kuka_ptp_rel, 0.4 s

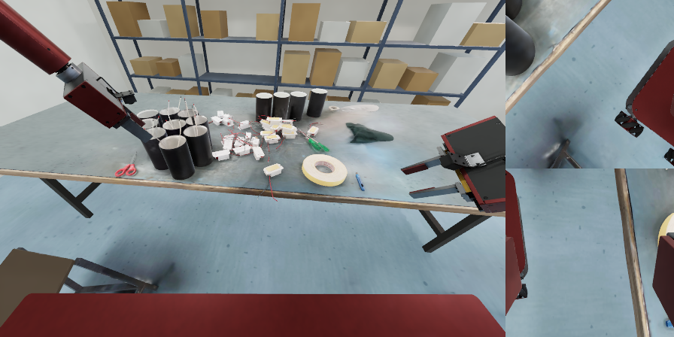R joints 65 27 -42 -114 134 59 -45, 361 -364 269, 31 56 -77, 95 -18 25, 56. L joints -49 49 13 -105 -124 75 -10, 483 284 329, 28 -34 -90, -80 -60 -3, 69. Torso joints 515. Base. Head 0 42. Camera 92 1 548, 74 0 -67, 0 -100 1

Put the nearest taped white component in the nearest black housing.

L: GRIP(67.2)
SET_base({forward 19.8, left -6.7, turn_left 0.89})
